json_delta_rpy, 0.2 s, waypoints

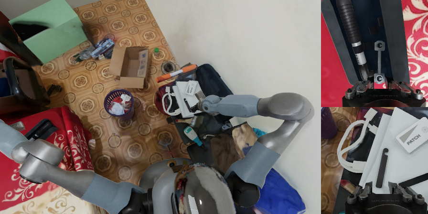R 473 -193 126, 28 13 -95, 41 -91 0, 35. L 339 826 273, -13 26 -96, -89 -45 0, 24. Camera 116 87 1230, 34 -5 -94, -16 -99 0

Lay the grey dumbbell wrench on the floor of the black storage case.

{"right": {"position": {"x": 0.1, "y": 0.0, "z": 0.1}}, "left": {"position": {"x": -1.4, "y": -2.0, "z": -10.9}, "rotation": {"roll": -0.3, "pitch": 0.2, "yaw": 0.1}, "grip": 0.00}}
